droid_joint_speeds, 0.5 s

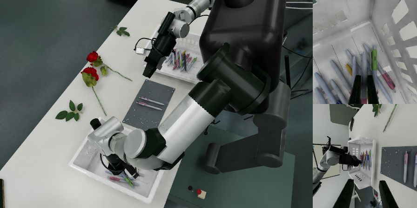R joints -44 -57 54 -117 -61 27 -24, 305 -2 234, 23 78 -57, -3 -59 -81, 46. L joints -45 53 -52 -67 63 77 -88, 261 375 47, -31 15 -94, 44 90 0, 10. Camera 38 609 1007, 19 -52 -84, -94 -35 0

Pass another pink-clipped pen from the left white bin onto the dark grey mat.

[0.00, 0.00, 0.00, 0.00, 0.00, 0.00, 0.00, 0.47, -0.04, -0.08, 0.10, 0.01, 0.12, 0.04, -0.05, 1.00]
